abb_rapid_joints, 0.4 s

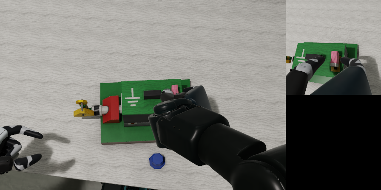R joints -128 -16 132 1 172 20 -58, 499 -40 198, 51 35 -78, 28 -93 -23, 29, tips -6 67 200, 0 113 197, -12 80 139, -35 88 135, -57 99 133. L joints -125 96 -139 -47 -88 7 26, 326 231 236, 18 -96 -22, 76 28 -58, 53, tips -17 69 178, -8 174 173, 5 111 123, 28 117 119, 51 127 115. Camera 196 -3 1006, 33 5 -94, 14 -99 0
T_ROB_R: MoveAbsJ [-127.9,-16.1,131.5,0.9,171.9,19.7,-58.1], vmax, fine, tool0;
T_ROB_R: g_MoveTo 28.9;
T_ROB_R: Set_thumb [-6.5,67.5,200.3];
T_ROB_R: Set_index [0.2,113.4,197.2];
T_ROB_R: Set_middle [-12.1,80.1,138.5];
T_ROB_R: Set_ring [-34.9,88.4,134.6];
T_ROB_R: Set_little [-57.3,99.3,133.4];
T_ROB_L: MoveAbsJ [-124.7,96.4,-139.1,-47.1,-88.1,6.6,26.1], vmax, fine, tool0;
T_ROB_L: g_MoveTo 53.4;
T_ROB_L: Set_thumb [-16.9,69.0,178.3];
T_ROB_L: Set_index [-7.6,173.8,172.9];
T_ROB_L: Set_middle [4.9,111.1,123.3];
T_ROB_L: Set_ring [28.0,117.3,118.8];
T_ROB_L: Set_little [51.3,127.2,115.1];

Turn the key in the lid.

T_ROB_R: g_MoveTo 34.3;
T_ROB_R: Set_thumb [-6.5,67.7,200.3];
T_ROB_R: Set_index [0.1,112.5,197.0];
T_ROB_L: MoveAbsJ [-113.8,111.0,-138.1,-47.4,-84.2,-2.7,24.0], vmax, fine, tool0;
T_ROB_L: g_MoveTo 60.0;
T_ROB_L: Set_thumb [-16.8,69.3,178.5];
T_ROB_L: Set_index [-7.6,173.5,172.9];
